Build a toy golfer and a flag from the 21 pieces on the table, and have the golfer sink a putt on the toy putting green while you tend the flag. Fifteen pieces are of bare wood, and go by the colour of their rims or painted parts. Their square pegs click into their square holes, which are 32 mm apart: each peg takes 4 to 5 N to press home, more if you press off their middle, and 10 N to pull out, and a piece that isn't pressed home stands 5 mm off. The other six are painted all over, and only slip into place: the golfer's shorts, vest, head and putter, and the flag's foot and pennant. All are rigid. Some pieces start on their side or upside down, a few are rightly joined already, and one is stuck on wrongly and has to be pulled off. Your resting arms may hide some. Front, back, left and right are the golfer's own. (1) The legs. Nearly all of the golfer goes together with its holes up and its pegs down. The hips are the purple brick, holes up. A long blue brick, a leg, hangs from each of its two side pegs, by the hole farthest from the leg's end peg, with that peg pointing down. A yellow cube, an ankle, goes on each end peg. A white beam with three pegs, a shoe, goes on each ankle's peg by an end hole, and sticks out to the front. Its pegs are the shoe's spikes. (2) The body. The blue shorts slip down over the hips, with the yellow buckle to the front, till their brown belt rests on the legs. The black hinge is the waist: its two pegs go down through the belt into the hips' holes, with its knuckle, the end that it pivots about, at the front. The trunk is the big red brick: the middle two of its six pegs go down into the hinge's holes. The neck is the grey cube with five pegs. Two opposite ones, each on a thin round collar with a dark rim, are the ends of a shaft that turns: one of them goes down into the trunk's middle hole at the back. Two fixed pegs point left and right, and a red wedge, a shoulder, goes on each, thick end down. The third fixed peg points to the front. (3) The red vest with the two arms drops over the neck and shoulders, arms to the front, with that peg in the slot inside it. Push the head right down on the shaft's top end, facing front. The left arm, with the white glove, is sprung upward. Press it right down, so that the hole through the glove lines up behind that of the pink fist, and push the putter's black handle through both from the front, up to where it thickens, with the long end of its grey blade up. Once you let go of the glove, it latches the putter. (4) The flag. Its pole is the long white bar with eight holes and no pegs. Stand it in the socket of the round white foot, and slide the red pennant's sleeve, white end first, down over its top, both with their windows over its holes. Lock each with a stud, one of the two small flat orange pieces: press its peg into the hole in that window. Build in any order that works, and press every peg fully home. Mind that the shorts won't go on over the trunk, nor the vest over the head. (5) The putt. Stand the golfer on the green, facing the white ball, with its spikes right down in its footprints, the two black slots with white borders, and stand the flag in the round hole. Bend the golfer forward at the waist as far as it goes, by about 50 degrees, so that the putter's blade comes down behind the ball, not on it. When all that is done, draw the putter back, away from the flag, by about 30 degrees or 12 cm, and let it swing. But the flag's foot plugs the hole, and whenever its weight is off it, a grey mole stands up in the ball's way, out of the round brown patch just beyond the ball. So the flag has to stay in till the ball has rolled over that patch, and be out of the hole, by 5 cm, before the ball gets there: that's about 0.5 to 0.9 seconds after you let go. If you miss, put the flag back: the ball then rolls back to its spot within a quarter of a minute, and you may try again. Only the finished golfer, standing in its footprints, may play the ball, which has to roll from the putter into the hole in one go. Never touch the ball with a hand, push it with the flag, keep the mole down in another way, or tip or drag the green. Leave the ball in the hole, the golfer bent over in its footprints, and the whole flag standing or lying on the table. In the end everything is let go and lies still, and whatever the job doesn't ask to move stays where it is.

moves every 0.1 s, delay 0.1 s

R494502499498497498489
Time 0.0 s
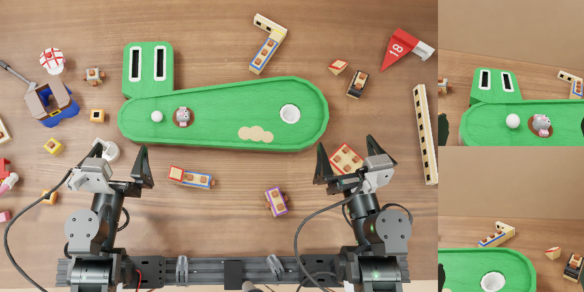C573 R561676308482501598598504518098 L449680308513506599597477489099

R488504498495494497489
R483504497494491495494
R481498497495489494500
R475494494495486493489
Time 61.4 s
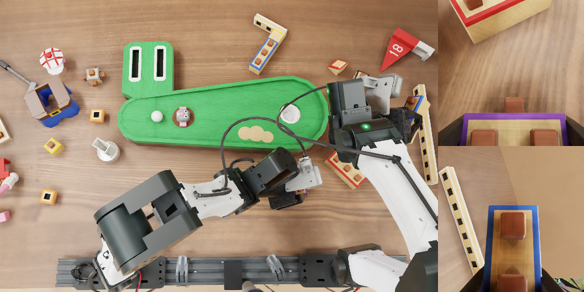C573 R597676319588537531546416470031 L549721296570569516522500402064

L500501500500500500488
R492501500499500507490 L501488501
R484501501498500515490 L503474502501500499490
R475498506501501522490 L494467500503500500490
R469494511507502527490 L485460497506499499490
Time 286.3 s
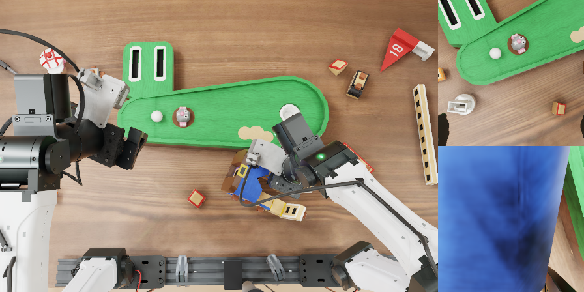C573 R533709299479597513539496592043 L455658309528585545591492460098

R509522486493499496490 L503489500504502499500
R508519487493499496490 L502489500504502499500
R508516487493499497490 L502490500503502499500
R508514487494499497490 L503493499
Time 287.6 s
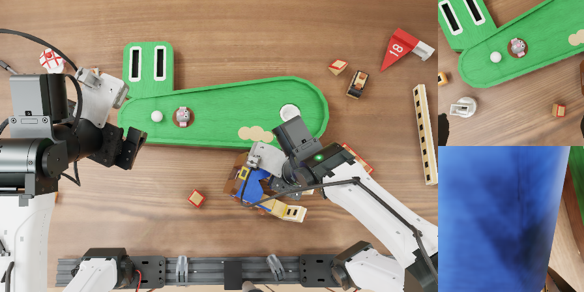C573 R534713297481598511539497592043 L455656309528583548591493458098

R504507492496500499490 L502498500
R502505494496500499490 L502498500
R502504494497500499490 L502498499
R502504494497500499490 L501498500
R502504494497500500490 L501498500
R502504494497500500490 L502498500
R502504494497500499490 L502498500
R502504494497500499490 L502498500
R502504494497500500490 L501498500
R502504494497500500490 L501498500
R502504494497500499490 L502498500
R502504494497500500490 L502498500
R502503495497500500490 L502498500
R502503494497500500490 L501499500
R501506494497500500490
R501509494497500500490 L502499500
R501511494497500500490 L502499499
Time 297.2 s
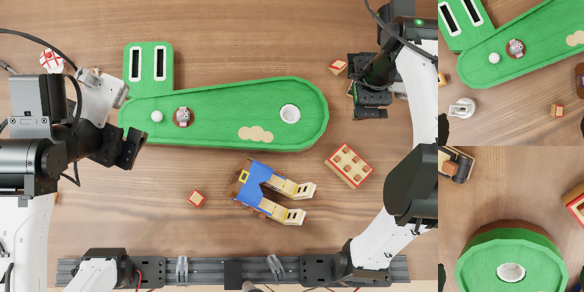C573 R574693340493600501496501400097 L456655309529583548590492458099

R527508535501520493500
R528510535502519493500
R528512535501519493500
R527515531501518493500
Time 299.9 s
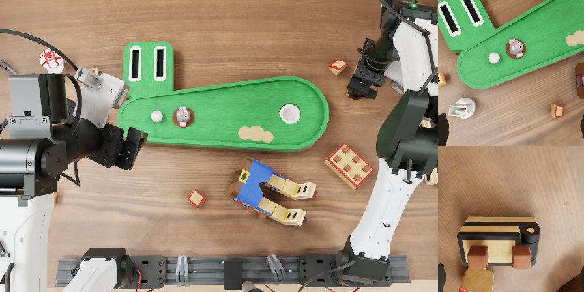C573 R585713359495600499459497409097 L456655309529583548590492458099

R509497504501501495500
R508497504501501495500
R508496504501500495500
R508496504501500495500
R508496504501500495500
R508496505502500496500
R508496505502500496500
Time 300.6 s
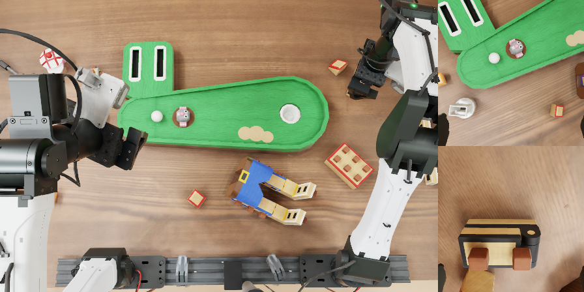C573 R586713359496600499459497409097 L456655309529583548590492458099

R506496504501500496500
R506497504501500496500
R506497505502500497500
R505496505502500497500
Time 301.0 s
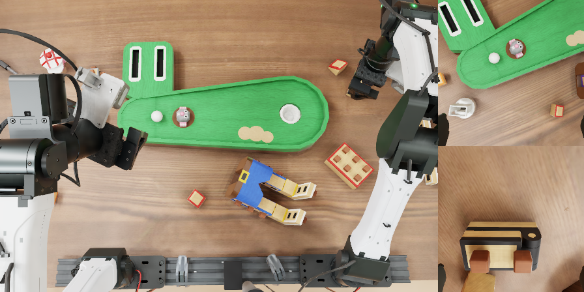C573 R586713359497600498459497409097 L456655309529583548590492458099

R505496504502500497500
R505496504502500497500
R505502505502501496500
R506508506502501496500
R505513504501501496500
R503517501499501497500
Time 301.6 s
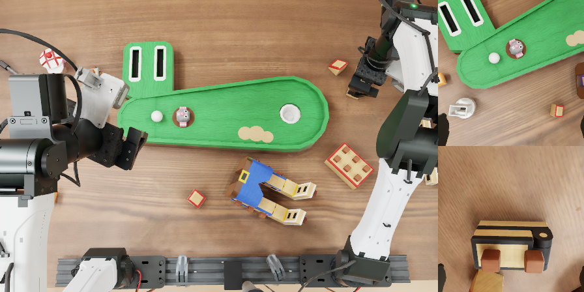C573 R587714361498600502458501409097 L456655309529583548590492458099

R502515499498501497500
R502514498498501498500
R502512498
R502512499
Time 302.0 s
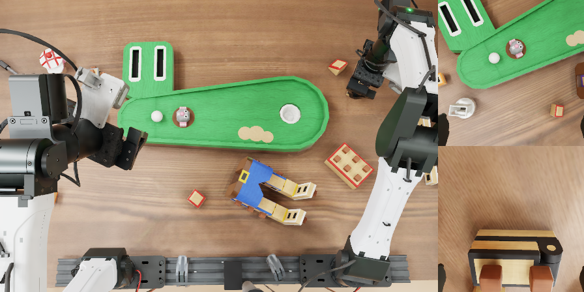C573 R587718361499600502458501409097 L456655309529583548590492458099

R502513498
R502514498
R502512498
R501508498
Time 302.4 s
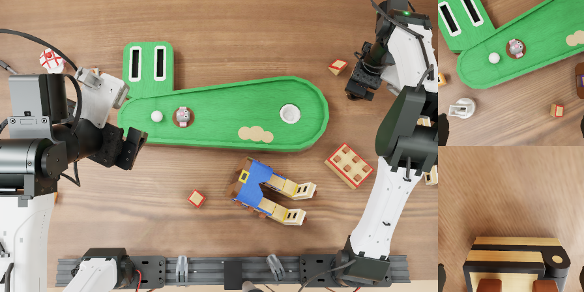C573 R587721361499600501458501409097 L456655309529583548590492458099

R501505498499501499500
R501504499
R501504499
R501504499
R501503499
R501504499
R501503499
R501504499
R501504499
R501504499
R501504499
R501503499
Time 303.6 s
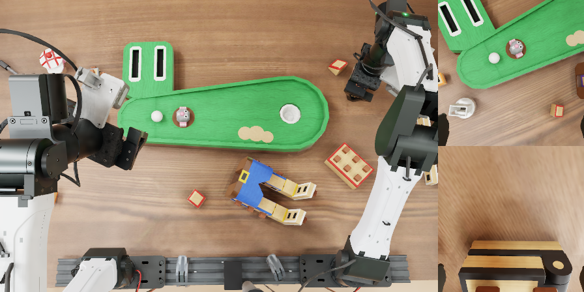C573 R587721361499600501457501410097 L456655309529583548590492458099

R501503498
R501502499
R501502499
hold
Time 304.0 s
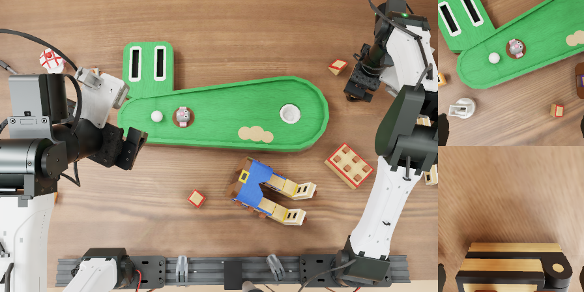C573 R587722361498600501457500410097 L456655309529583548590492458099

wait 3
R501501499500500499460
R501501499500500499460
R500500499500500499473
R500499500500500499487
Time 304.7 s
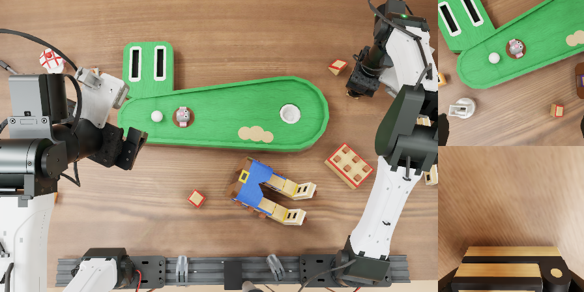C573 R587722361499600501457500410063 L456655309529583548590492458099

R500499500500500499488
R501499500500500499488
R501482499501499499490
R500465498502498499490
R499463495501494499490
R499461495503489499490
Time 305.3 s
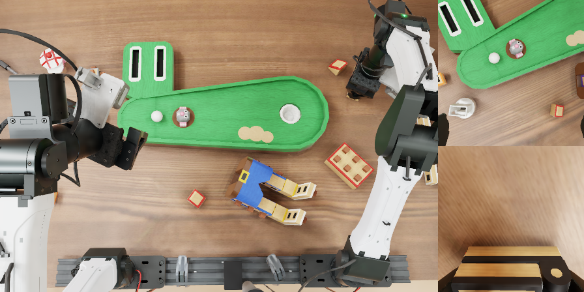C573 R587722357498600495457495410063 L456655309529583548590492458099

R499462498507483498490
R499463497508478498490
R498467492507474498490
R498472491506472498490
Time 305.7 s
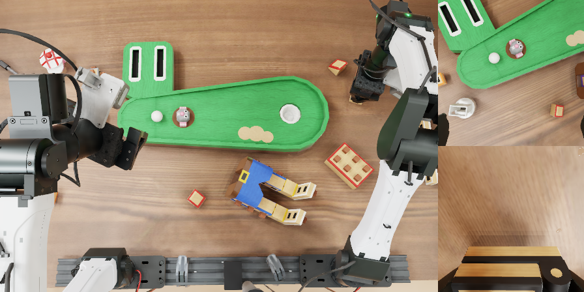C573 R587717354498600495472495404063 L456655309529583548590492458099

R497474489505470498490
R497474489506469499490
R497473490506469499490
R496472490507469499490
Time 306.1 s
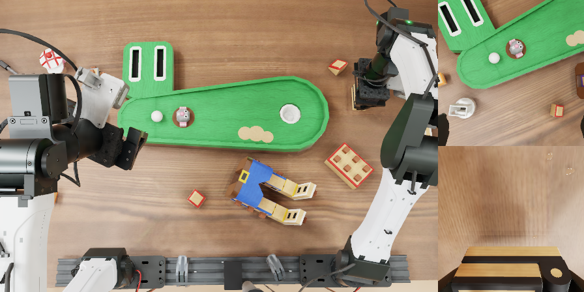C573 R586716348499600494499494400063 L456655309529583548590492458099

R496473491507469499490
R496473490506468498490
R496474490506468498490
R495475490506468498490
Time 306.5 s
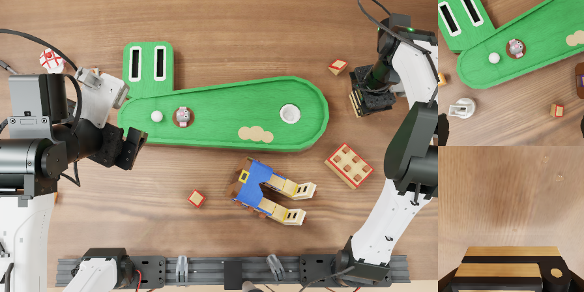C573 R585714343499600495527495404063 L456655309529583548590492458099

R495476490506468499490
R494476490506468499490
R494476490506468499490
R494476490506468499490
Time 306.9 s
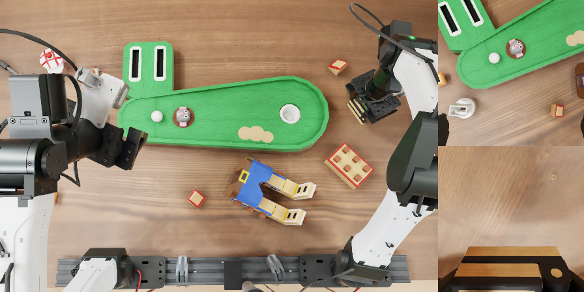C573 R584712337499600495552496415063 L456655309529583548590492458099

R494477490506468499490
R494477490506468499490
R494478489506468498490
R494478489506468498490
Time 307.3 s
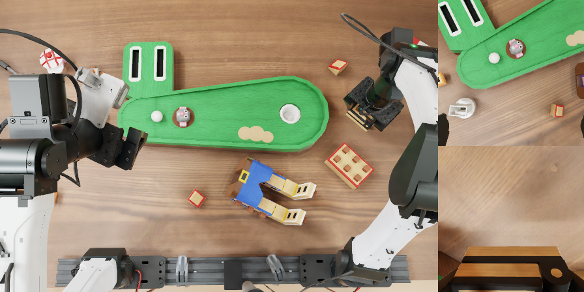C573 R584710332500600495574497433063 L456655309529583548590492458099

R494478489506468499490
R494479490506468499490
R494479489506468499490
R494480489506468499490
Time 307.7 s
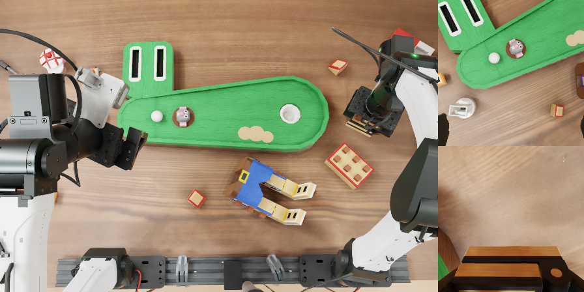C573 R583708326500600496590498456063 L456655309529583548590492458099

R494480489506468499490
R494481489506468499490
R494481488505468500490
R493481488505468500490
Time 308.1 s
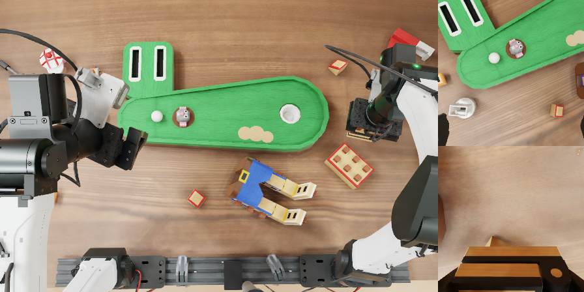C573 R582706321501600497598499482063 L456655309529583548590492458099

R493482486505468500490
R493482484504468500490
R492483484504468500490
R492483485504468500490
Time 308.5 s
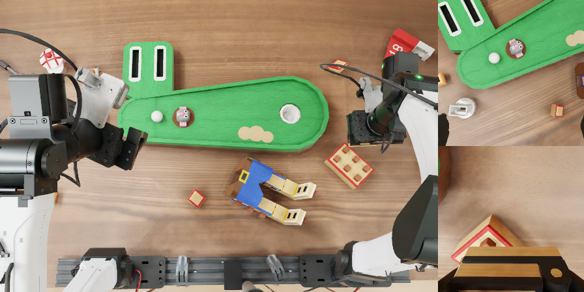C573 R582704316501600499599499510063 L456655309529583548590492458099

R492484485503468500490
R492484485503467501490
R492485484504468501490
R492485484504468501490
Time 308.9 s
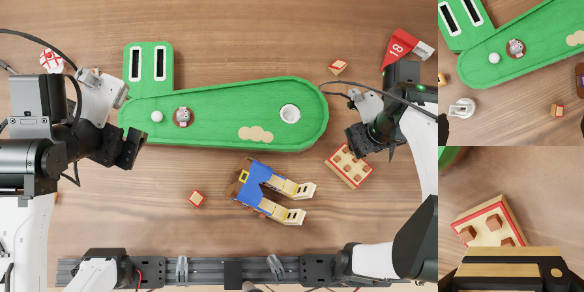C573 R581702312501600499594499535063 L456655309529583548590492458099

R492487485503470501490
R492489487503471501490
R493497490502477501490
R494501493502482501490
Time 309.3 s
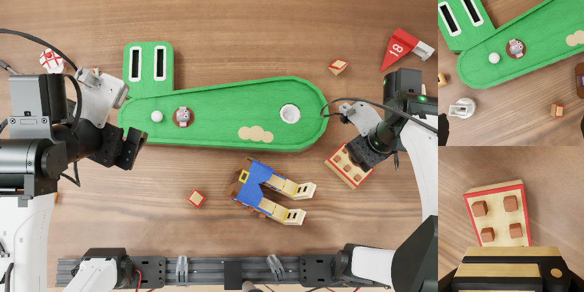C573 R580701307502600499580499560063 L456655309529583548590492458099

R495502496501487501490
R495501500503491501490
R496501502503494501490
R495502500502495501490
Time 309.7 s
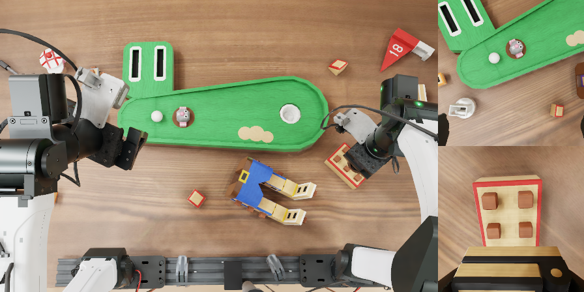C573 R580704305501600498575501566063 L456655309529583548590492458099

R496502500502496501490
R495503501501496501490
R495502501501496502490
R496500502502497502490
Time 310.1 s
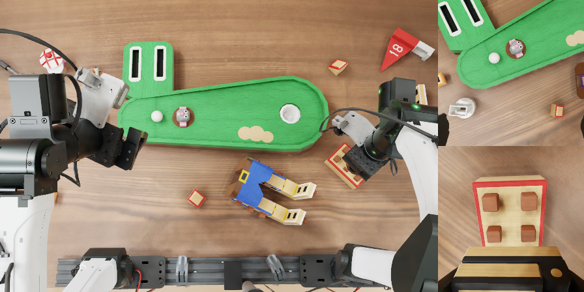C573 R580706305501600497575501567063 L456655309529583548590492458099

R495498501502497501490
R496497501502497501490
R496496502502497501490
R496496502502497502490
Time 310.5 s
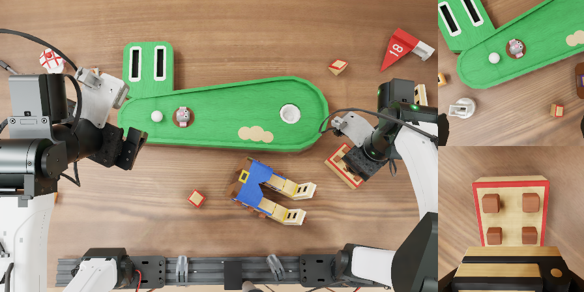C573 R580706305501600497574501567063 L456655309529583548590492458099

R496496502502497501490
R496496502502497501490
R496496502502497501490
R496496502502497501490
R496496502502497501490
R496496502502498501490
R497496502
R498496502
R499496502
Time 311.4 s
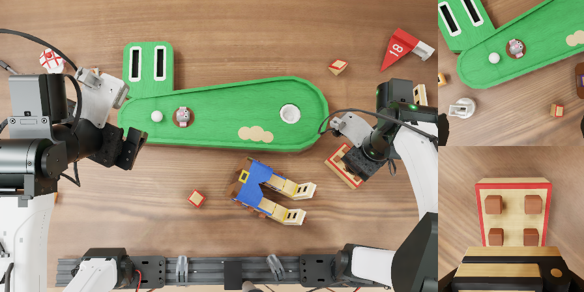C573 R579706305501600497573501569063 L456655309529583548590492458099

R499496502
R499496502
R499496502
R499496502
R499496502
R499496502
R499497502
R499498501
R499498501
R499499501
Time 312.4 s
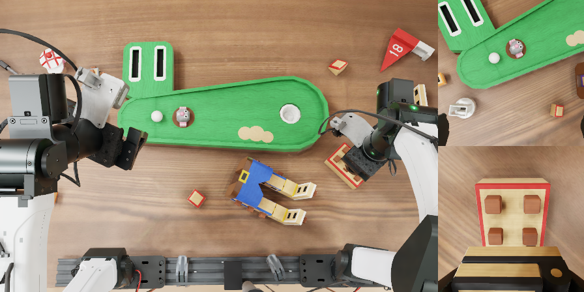C573 R579706305501600498573500569063 L456655309529583548590492458099

R499499501
R499499501
R498502502
R497505502499500501490
R497507502
R497510502497501501490
R497512501496501501490
R496514500495501501490
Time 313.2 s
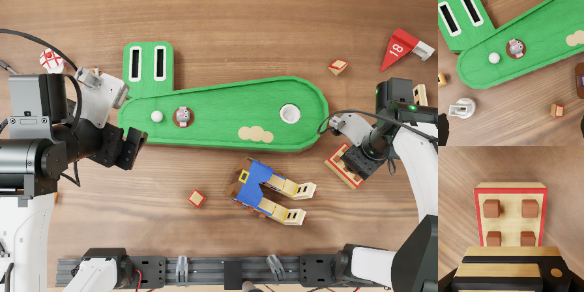C573 R579707306501600498572500569063 L456655309529583548590492458099

R497511500496501501490
R498508500497502501490
R499507500497502501490
R499507500498502501490
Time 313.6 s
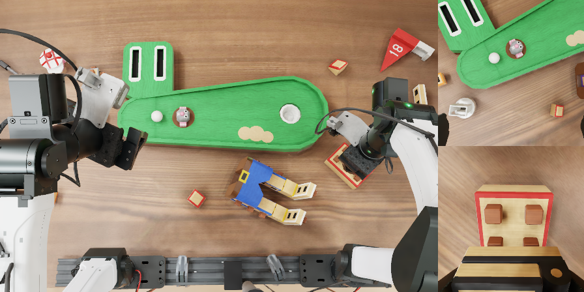C573 R578708306501600497572501570063 L456655309529583548590492458099

R499506500498502501490
R499506500498502501490
R499506499498502501490
R499506499498502501490
R499506499497502501490
R499506499497502501490
R499506499498502501490
R499506500
R499506499498502501490
R499506499498502501490
R499506499498502501490
R499506499498502501490
R499506499498502501490
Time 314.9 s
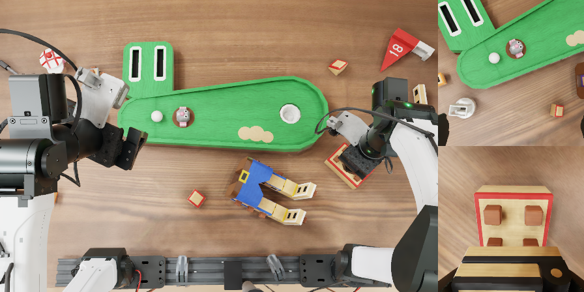C573 R578708306501600497572501570063 L456655309529583548590492458099

R499505499497502500490
R499504499
R500502499
hold
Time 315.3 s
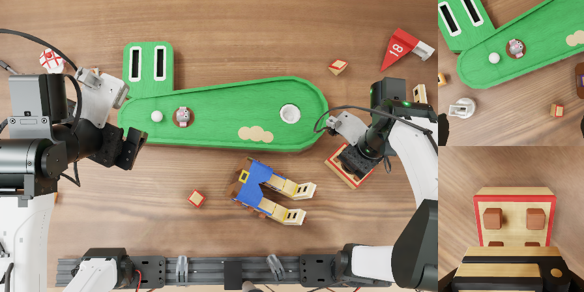C573 R578709306501600495573503568063 L456655309529583548590492458099

hold
R501503499501500500490
R502506499503499500490
R502507497
